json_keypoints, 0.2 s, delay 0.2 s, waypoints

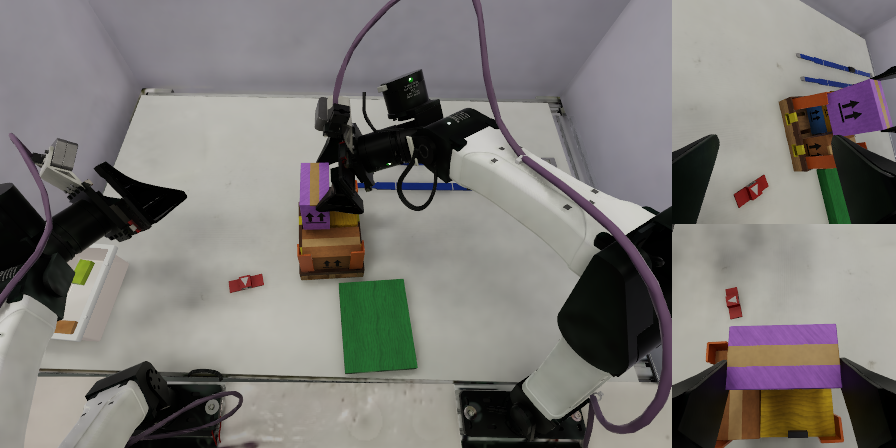R 340 35 208, -4 91 -41, 100 5 -1, 85. L 299 295 212, 85 -44 -30, -15 -74 66, 92. Camera 9 3 706, 45 1 -89, 2 -100 -1
{"right": {"points": [345.8, -74.7, 257.5, 287.7, 32.2, 208.5, 393.1, 36.9, 207.6]}, "left": {"points": [197.4, 348.3, 247.9, 290.2, 253.9, 248.6, 307.4, 336.6, 175.2]}}

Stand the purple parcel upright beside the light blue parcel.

{"right": {"points": [348.5, -71.2, 257.1, 295.5, 36.1, 208.6, 390.4, 39.8, 206.1]}, "left": {"points": [197.4, 347.6, 248.0, 290.2, 253.4, 248.3, 307.1, 335.5, 175.2]}}
